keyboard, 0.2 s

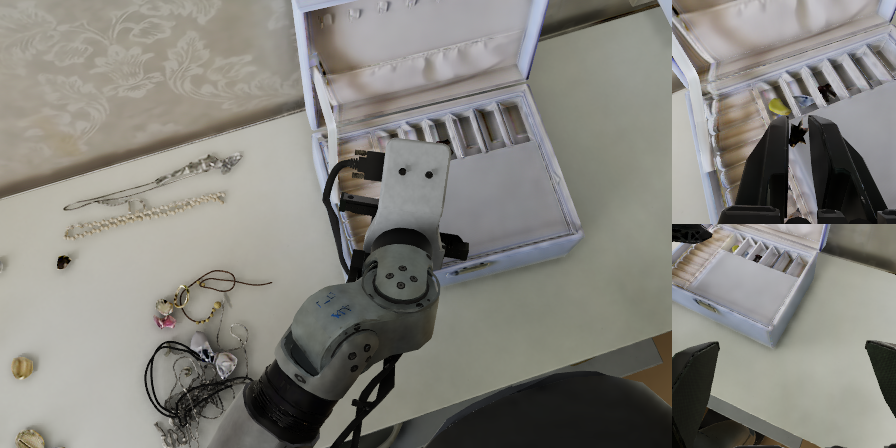R 313 566 173, -57 57 59, 74 5 67, 82. L 67 659 258, 14 57 81, 99 -1 -16, 11. Camera 769, 0 95 31, 100 0 0

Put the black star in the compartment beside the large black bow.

L> d38 f4 w26 k2 e3 j1 x11
